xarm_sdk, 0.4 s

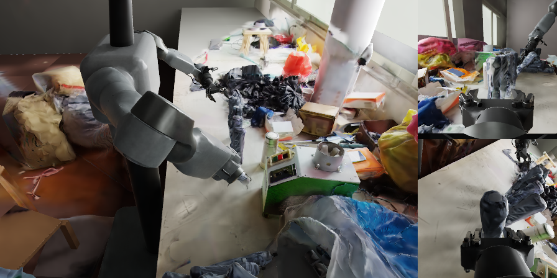R 351 -94 153, 15 73 -66, 73 37 58, 50. L 372 397 178, 40 -90 -16, -91 -41 0, 83. Camera 227 -899 864, 5 81 -59, 100 -5 1
right.set_servo_cartesian([351.2, -93.5, 153.2, 138.9, -28.5, 139.9])
right.set_gripper_position(473)
left.set_servo_cartesian([372.0, 396.7, 178.2, -179.3, -80.8, -66.5])
left.set_gripper_position(793)

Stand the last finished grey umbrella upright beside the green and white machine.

right.set_servo_cartesian([377.5, -84.5, 159.2, 148.1, -39.5, 123.8])
right.set_gripper_position(64)
left.set_servo_cartesian([372.1, 396.6, 178.2, -179.0, -80.8, -66.8])
left.set_gripper_position(795)
